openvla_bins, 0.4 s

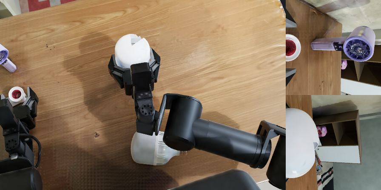R -31 -118 978, -20 -84 51, 98 -18 9, 96. L -367 -1 1035, -26 -72 65, 96 -28 7, 71. Camera 1044, 0 -24 -97

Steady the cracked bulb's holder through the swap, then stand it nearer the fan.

128 128 128 128 128 128 133 129 130 123 128 128 128 173
